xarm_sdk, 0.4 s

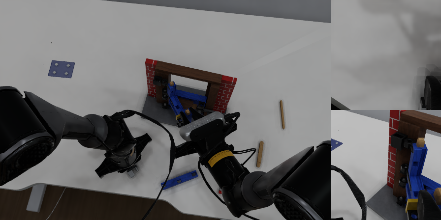R 308 -28 156, 78 52 -34, 55 -83 0, 16. L 223 108 18, 3 0 -100, 71 -71 2, 10. Camera 5 -17 886, 39 5 -92, 13 -99 0
right.set_servo_cartesian([308.4, -28.4, 156.3, -179.9, -70.3, 33.6])
right.set_gripper_position(136)
left.set_servo_cartesian([222.9, 107.6, 18.2, 178.7, -1.3, 45.1])
left.set_gripper_position(86)

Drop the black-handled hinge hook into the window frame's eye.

right.set_servo_cartesian([308.3, -28.5, 156.3, -180.0, -70.3, 33.6])
right.set_gripper_position(0)
left.set_servo_cartesian([224.0, 107.3, 20.2, 178.6, -1.5, 45.2])
left.set_gripper_position(178)
